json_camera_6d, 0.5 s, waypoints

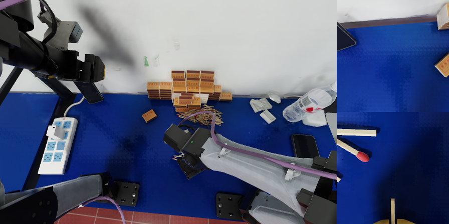R 91 192 587, 8 47 88, 87 -46 17, 0. L -229 -106 430, 11 -2 99, 99 9 -11, 93. Camera 628, -5 -45 -89
{"right": {"position": [0.091, 0.192, 0.587], "rotation": [-0.479, -0.756, 0.445, 0.874, -0.455, 0.168], "gripper": 0.000}, "left": {"position": [-0.229, -0.106, 0.430], "rotation": [0.089, -0.996, -0.033, 0.990, 0.092, -0.110], "gripper": 0.093}}

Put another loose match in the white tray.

{"right": {"position": [0.090, 0.180, 0.567], "rotation": [-0.350, -0.796, 0.494, 0.933, -0.345, 0.104], "gripper": 0.000}, "left": {"position": [-0.229, -0.106, 0.430], "rotation": [0.089, -0.996, -0.033, 0.990, 0.092, -0.110], "gripper": 0.093}}
